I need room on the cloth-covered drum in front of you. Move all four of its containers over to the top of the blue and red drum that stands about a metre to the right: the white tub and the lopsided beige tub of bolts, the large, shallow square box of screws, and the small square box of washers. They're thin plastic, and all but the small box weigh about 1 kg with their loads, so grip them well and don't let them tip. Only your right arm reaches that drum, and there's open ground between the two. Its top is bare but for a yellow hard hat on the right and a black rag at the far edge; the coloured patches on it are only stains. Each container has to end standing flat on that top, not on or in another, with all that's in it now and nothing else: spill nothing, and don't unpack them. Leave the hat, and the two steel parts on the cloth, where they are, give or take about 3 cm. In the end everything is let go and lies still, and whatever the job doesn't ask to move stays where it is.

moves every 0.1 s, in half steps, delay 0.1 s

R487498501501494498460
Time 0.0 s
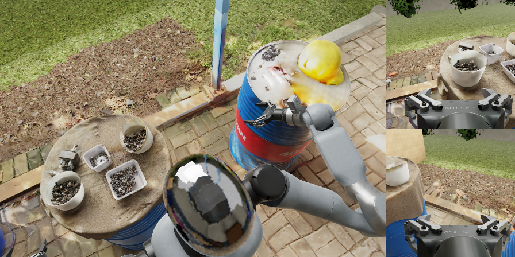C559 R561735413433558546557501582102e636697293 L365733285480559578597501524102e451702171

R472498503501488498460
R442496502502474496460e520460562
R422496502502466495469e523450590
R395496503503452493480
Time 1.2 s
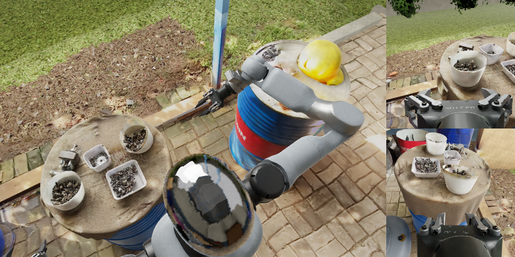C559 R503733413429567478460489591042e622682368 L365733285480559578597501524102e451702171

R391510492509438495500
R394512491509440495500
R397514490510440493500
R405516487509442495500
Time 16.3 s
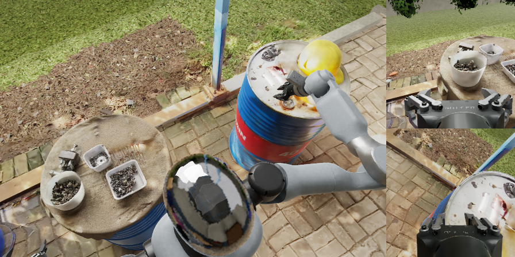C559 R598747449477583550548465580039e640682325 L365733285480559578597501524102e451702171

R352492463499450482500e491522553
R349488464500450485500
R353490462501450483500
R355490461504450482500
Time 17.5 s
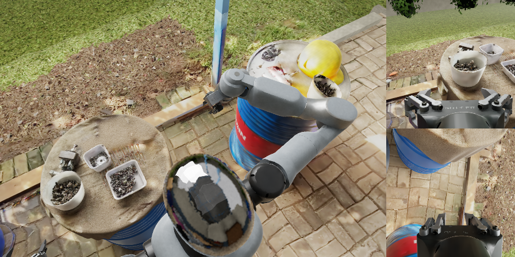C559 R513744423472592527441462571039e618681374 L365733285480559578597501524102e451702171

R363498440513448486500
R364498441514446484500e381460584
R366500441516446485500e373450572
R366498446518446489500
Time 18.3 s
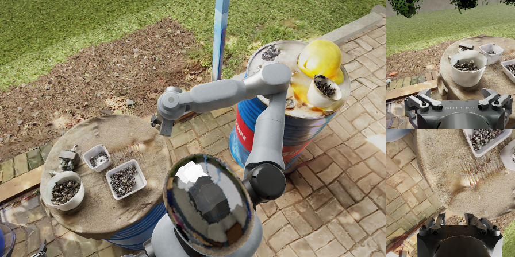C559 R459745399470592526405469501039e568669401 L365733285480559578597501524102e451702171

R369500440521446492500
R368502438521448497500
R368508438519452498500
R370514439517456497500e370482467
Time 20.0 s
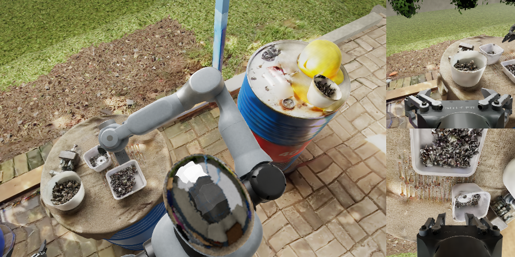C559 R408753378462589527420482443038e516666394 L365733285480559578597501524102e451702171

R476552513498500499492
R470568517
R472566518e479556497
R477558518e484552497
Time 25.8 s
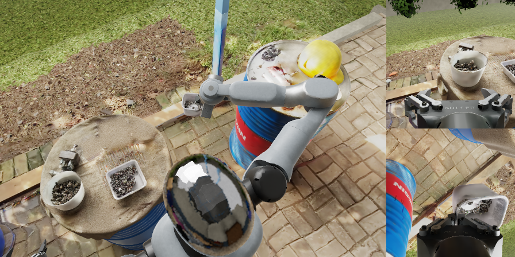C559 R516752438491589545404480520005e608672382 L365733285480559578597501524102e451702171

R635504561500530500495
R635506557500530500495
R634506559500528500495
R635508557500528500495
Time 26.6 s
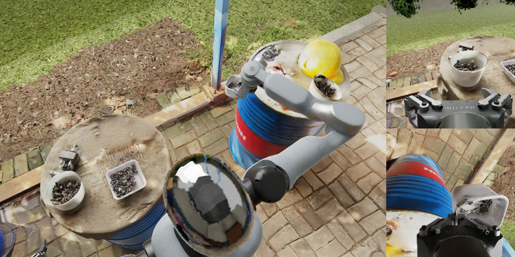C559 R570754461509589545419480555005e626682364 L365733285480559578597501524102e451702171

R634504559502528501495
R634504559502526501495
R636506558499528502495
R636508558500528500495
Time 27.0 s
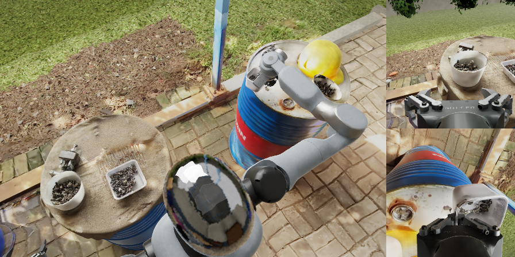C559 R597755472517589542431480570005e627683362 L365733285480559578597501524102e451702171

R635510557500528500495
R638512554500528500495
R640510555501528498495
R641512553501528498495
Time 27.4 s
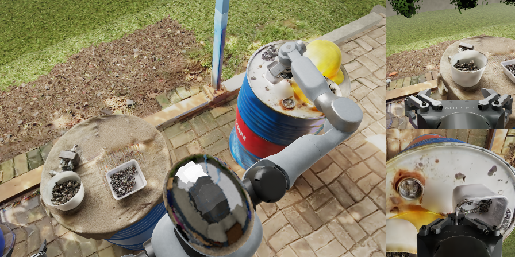C559 R624756483524589538446480582005e623681367 L365733285480559578597501524102e451702171

R628524547501524498495
R618534540501522498495
R589548527499516497495
R569552518500510496495
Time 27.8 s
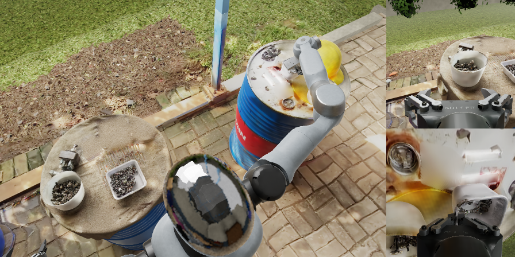C559 R646762493529589535459479589005e614678378 L365733285480559578597501524102e451702171

R540548509
R525538503
R510530502
R504526502
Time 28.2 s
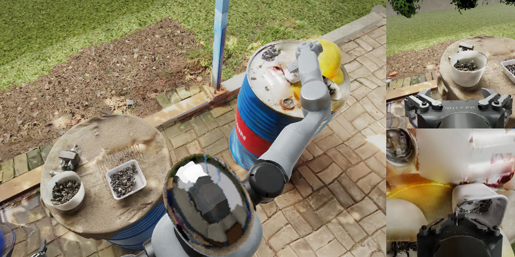C559 R652770494531589533462480590005e608681384 L365733285480559578597501524102e451702171

R502516501
R502506501
hold
hold
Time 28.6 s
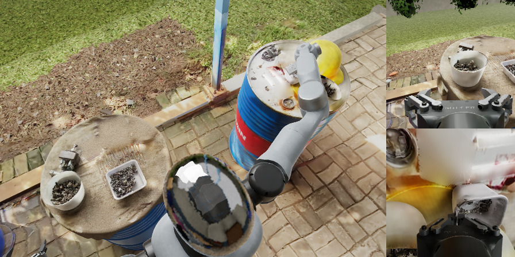C559 R653773494531589533462480590005e607682385 L365733285480559578597501524102e451702171

hold
hold
hold
hold
hold
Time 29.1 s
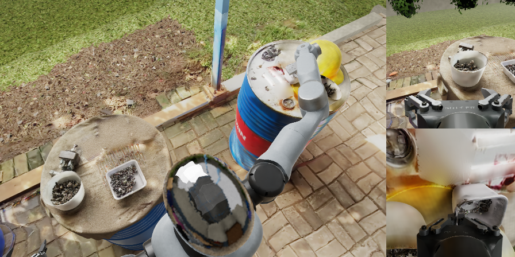C559 R652773495531589534461480590005e607682385 L365733285480559578597501524102e451702171

hold
R502500501500500500523
R500500500500500500523
R500500500500500500518
R498502499498500499506
hold
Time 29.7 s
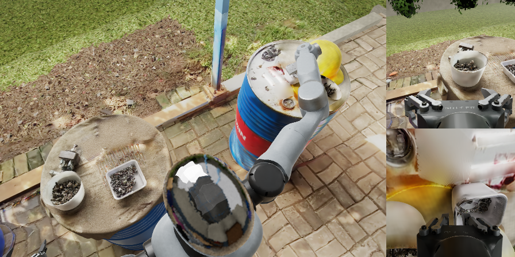C559 R653773495531589534462479590026e607683385 L365733285480559578597501524102e451702171

hold
hold
hold
hold
hold
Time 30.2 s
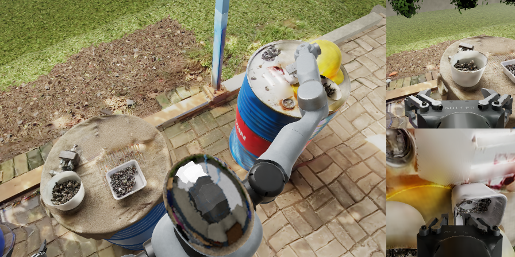C559 R653773495532589533462480590027e607682385 L365733285480559578597501524102e451702171

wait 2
R495486496
R490470489
R472446479501498503500
R454430470501496503500
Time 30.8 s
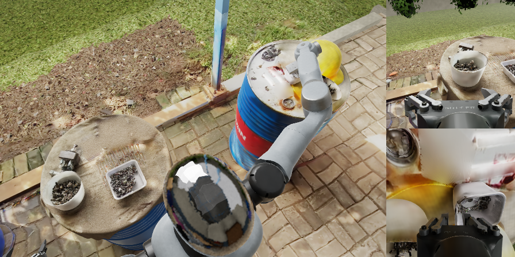C559 R652769492533589532462481590027e610681382 L365733285480559578597501524102e451702171

R419436465504488506500
R394448463505482509500
R369466456503474508500
R352478453503470508500
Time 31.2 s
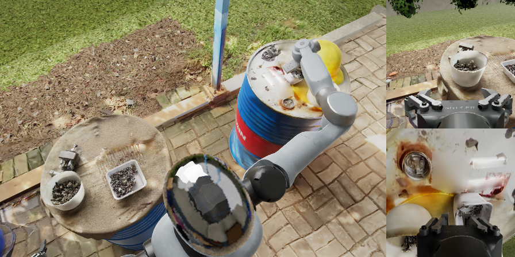C559 R638758484529589535455480587027e623680369 L365733285480559578597501524102e451702171

R347484446503468508500
R352484444503468508500
R354486440503468508500
R356486439502468505500
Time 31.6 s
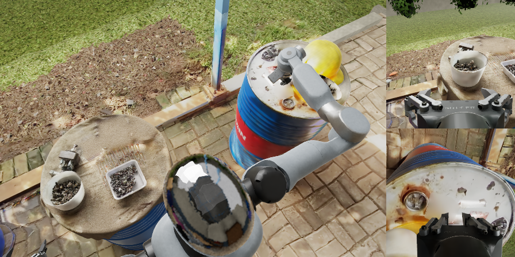C559 R610755472516590540439477576027e629685358 L365733285480559578597501524102e451702171

R359486434502468505500
R359486434501468507500
R363490429501468507500
R366488428501468507500
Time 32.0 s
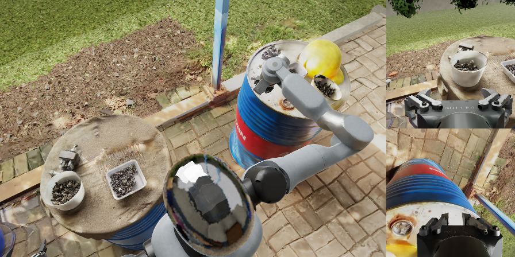C559 R582754459503591542425474561027e631688354 L365733285480559578597501524102e451702171

R366490422501466507500
R368490423501466507500
R367492420501468507500
R366492417501468507500
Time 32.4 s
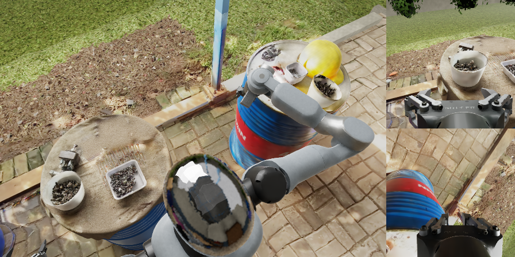C559 R556752443490591541415471543027e631688354 L365733285480559578597501524102e451702171

R369496412499466506500
R371496411499466506500
R372498409499466506500
R374498405499466506500
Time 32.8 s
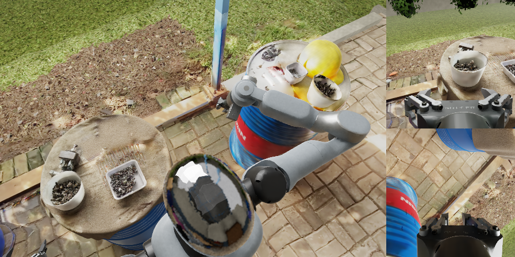C559 R530751426477590537408468523027e628684361 L365733285480559578597501524102e451702171

R377500403499466506500
R380500402499464506500
R382502398498464505500
R384502397498466505500
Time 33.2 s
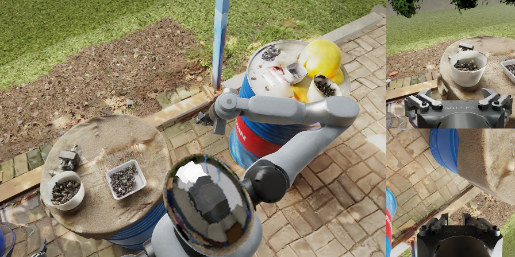C559 R506751407466589529407464502027e619677372 L365733285480559578597501524102e451702171

R386502393497466507500e421474572
R389502392497466507500e410478571
R390502389497466507500
R391502387498466505500
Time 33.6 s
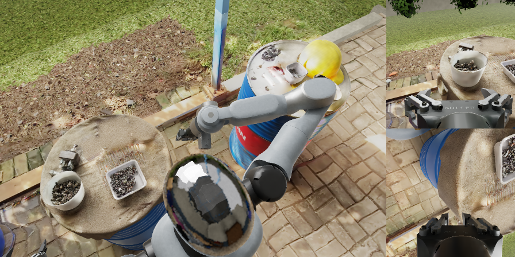C559 R483752386457589518410460482027e602671387 L365733285480559578597501524102e451702171

R392508389498468505500
R391512396498470505500
R403522419498478505500
R412528438498486504500
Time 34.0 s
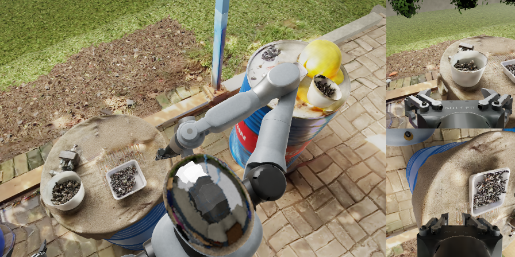C559 R462755365452588507417457464027e577667399 L365733285480559578597501524102e451702171

R436526462499494502500
R452518476
R474508490
R486500496
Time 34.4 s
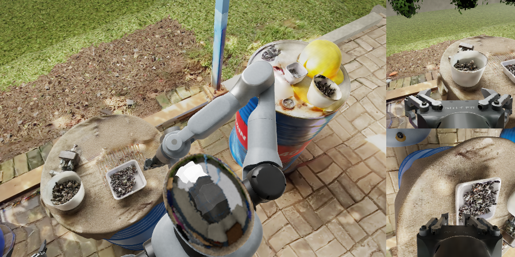C559 R451760358452588505419457461027e560669402 L365733285480559578597501524102e451702171

R493496501
R494496499
R494496499
R494496499
R496496500
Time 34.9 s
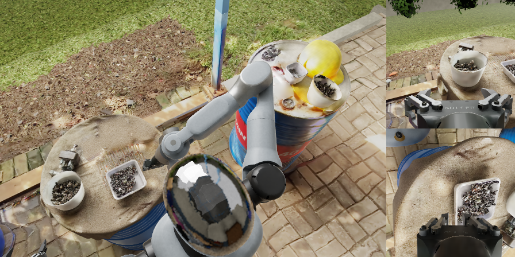C559 R450760357451587504419457461027e559669402 L365733285480559578597501524102e451702171

hold
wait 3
R493512501
R484526501499498502500
R477550498
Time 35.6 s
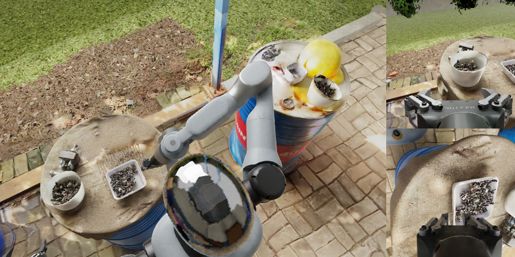C559 R448761358450586504420455461027e557670403 L365733285480559578597501524102e451702171

R471566500
R473564501
R478556501
R482542501
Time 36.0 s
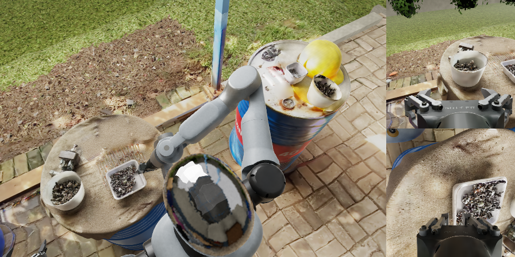C559 R442772358450586504420455460027e550676403 L365733285480559578597501524102e451702171

R487534501
R493518501e483492499
R500508500e492486499
hold
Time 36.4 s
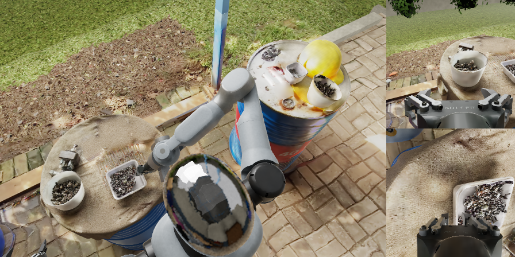C559 R440777358450586503420455460027e546678403 L365733285480559578597501524102e451702171

hold
hold
R503502499500500500472
R503502499500500500472
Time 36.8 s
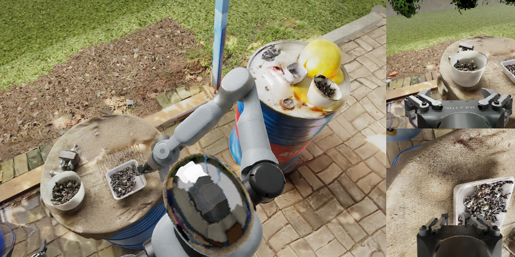C559 R440777358450586504420455460022e546677403 L365733285480559578597501524102e451702171

R501500498500500500483
R501500498500500500493
R501500498500500500493
R501500498500500500493
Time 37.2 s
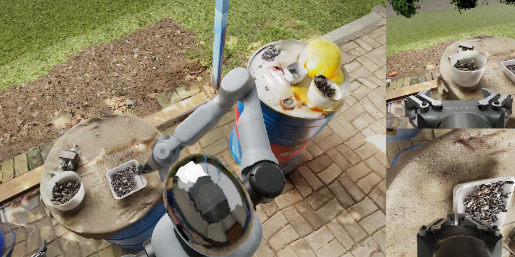C559 R440777358450586504420455461007e546677403 L365733285480559578597501524102e451702171

R501490498
R501480498
R498462499
R492444503
R484442506502500505494
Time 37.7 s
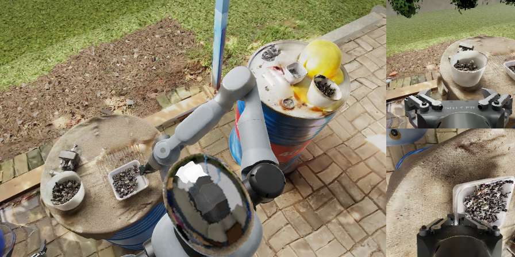C559 R442774357452588503419457461007e547675403 L365733285480559578597501524102e451702171

R484452506
R488472503
R488482503
R488486503
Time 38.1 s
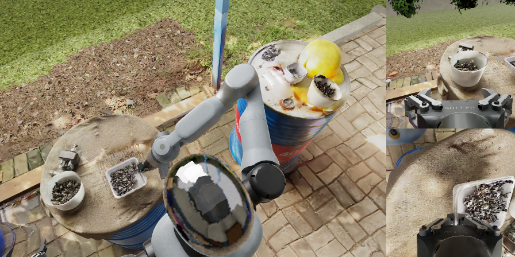C559 R442769357452588503419457461007e548672403 L365733285480559578597501524102e451702171

R488486503
R488486503
R491490505
R494494504
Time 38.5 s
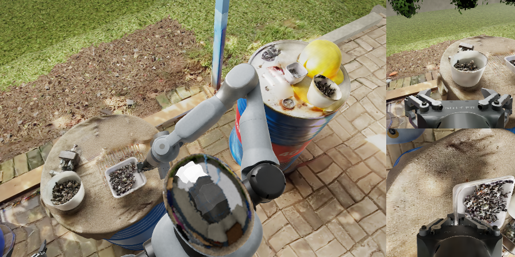C559 R441768358451587503419456460007e548672403 L365733285480559578597501524102e451702171

R495496502
R496496500
R497498501
hold
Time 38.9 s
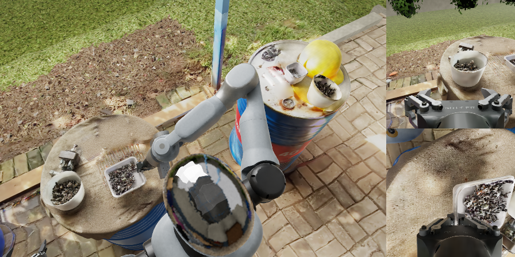C559 R441767358450587504420456460007e548672403 L365733285480559578597501524102e451702171

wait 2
R507488510 L500500500500500500460
R514476517501502503493 L500500500500500500460
R534464537503508503493 L500500500500500500460e501456492
R552458550504512502493 L500500500500500500460e500442489
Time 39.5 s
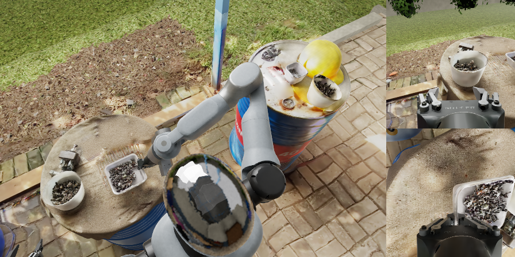C559 R442764361449586505420455461007e553670402 L365733285480558579597501524067e451701171

R577466577503524499493 L499504497498500499472
R592478592501532498493 L499498502500500500485
R605492603501540498493 Le501452494
R608500602499542497493 Le501442494
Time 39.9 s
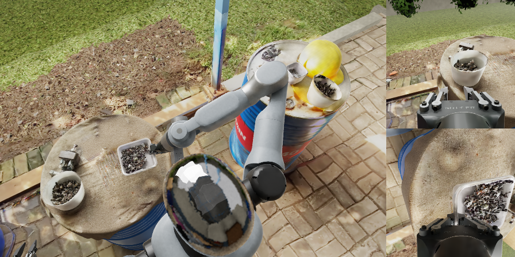C559 R457757378450585516414454476007e573668399 L365733285480558579597501524034e451695170

R608502600499542497493 L501504498
R608502600499542497493
R609502598499542497493
R612504597499544497493
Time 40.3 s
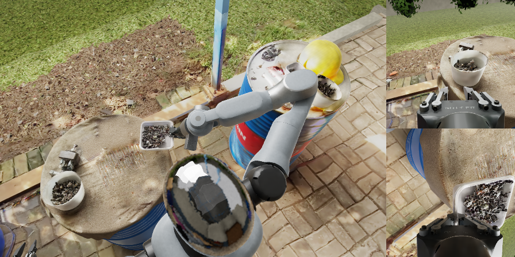C559 R478757399457585530411455502007e596670391 L365733284480559578597501524034e451690169

R613504600500544500493 Le501476498
R613504600500544500493 Le501478498
R614506598499544497493
R613506595499544497493
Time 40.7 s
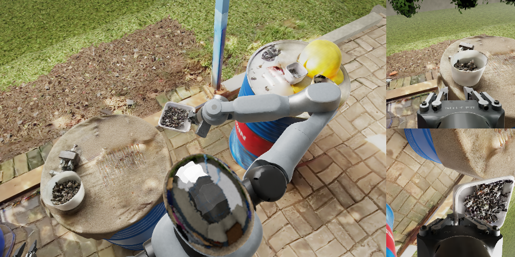C559 R500757419468585541416454529007e611674380 L365733284480559578597501524034e451688169

R615504596498544499493
R617506595498544499493
R618506593499544497493
R617508590499544497493
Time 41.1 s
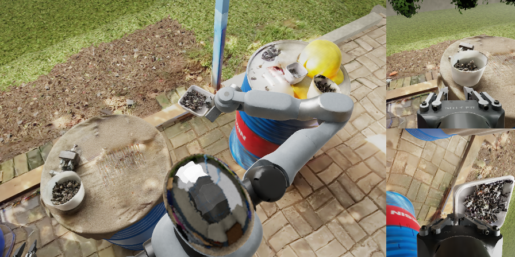C559 R522758438482586549429455553007e619678373 L365733284480559578597501524034e450687169

R619506591500544500493 L502500505497506501500
R621508588500544500493 L506500511494510504500
R621508586498544499493 L507502523486520507500
R620510583498544499493 L512504532479528508500
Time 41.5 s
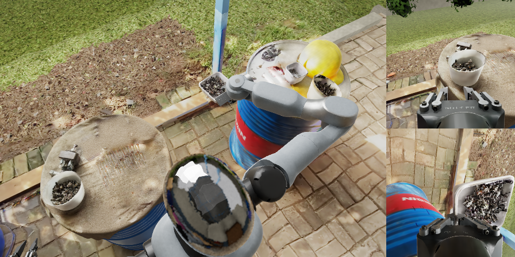C559 R546759457498585552448454572007e622680370 L366733287483561577598504519034e446685170

R622510584498544499493 L511504543473538512500
R620510583498542499493 L513506548468546512500e381488540
R621508586499542497493 L515504553466550513500e369500557
R621506586501542498493 L512498556467550516500
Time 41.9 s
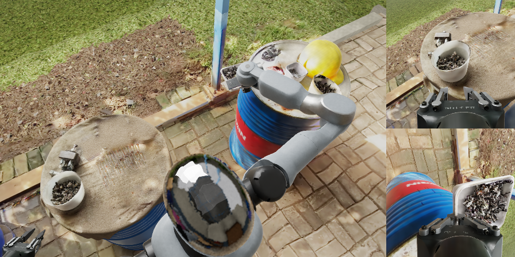C559 R570761473513586549473455585007e620679372 L370735295499576565598512486034e425680177

R622508584501542498493 L513500554467550516500
R626510581501542498493 L513502554466548513500
R614522574501536498493 L514506557466546513500e383522612
R602532566501532498493 L515508559470544513500e395526619
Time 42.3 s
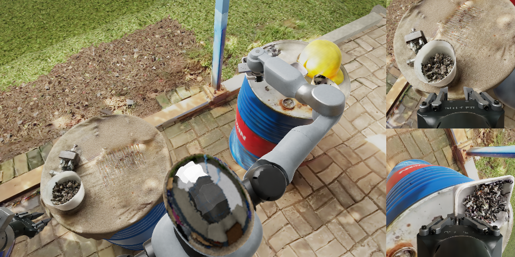C559 R594763489527586544498455589007e614678379 L373736306510591541584514448034e400679194

R574548545499522497493 L518518563476536509500
R557554530499514497493 L518532563490526508500
R527538512 L512526532490514502500
R512512503 L504504506489506500500
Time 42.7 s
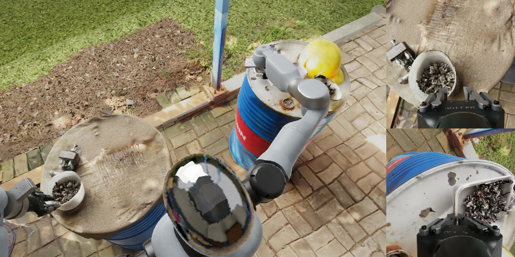C559 R607772497533586539510455589007e606679385 L377741318511596527569512428034e385683213

R503514503 L499508506489502500500e488456525
R505528504 L505520518489504500500e484446535
R507534499 L506516516491504500500e486448531
R507528499 L497508507493500501500e493454516
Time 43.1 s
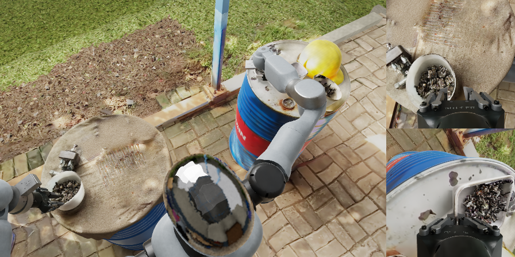C559 R607776498533586539510455589007e605681387 L379743321513596524567509426034e383681216

R504514500 L491502500e499468508
R502506501 L492500499
hold
R503504499
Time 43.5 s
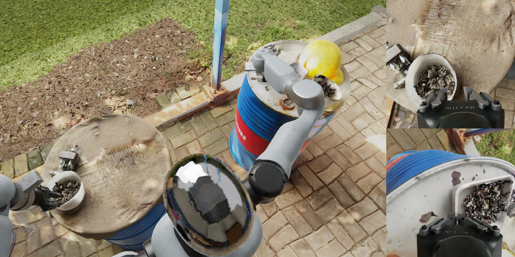C559 R608778498533586539511455589007e604682387 L378744321512597521567508426034e382676218

R503504499
R503504499
R502502496
R502502496
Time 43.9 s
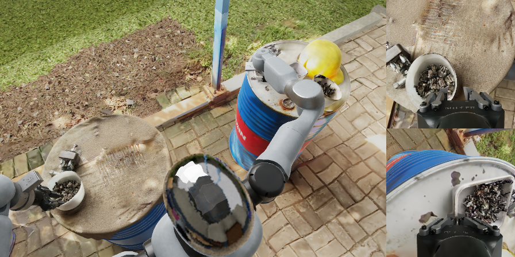C559 R608778498533586539510455589007e604682387 L378744321512597521567508426034e382676218

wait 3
R501502498500500500525 L502512501
R501502498500500500525 L505524504
R501502498500500500520 L508546506499500502500
R497504497499500502506 L511560509
R497504497 L515568507
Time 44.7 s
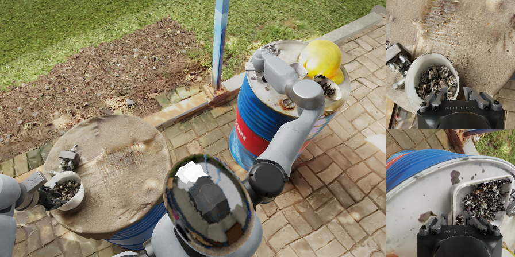C559 R608778499534585540510455589030e604682387 L378749323511597523568510427034e382676219

R499502497 L512568508
Re494486504 L510556507
Re494486504 L509546504
L506534505
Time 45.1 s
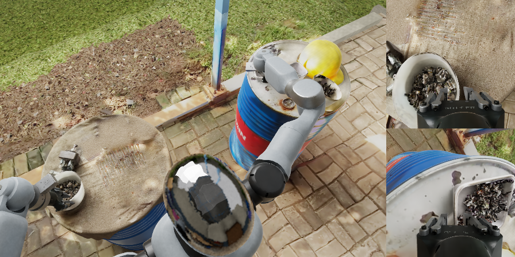C559 R608778498533586539511455589031e604681387 L380761325511597522567509427034e381676221

L505530502
R499504497 L502516501
L502506496e498490504
Le498490504
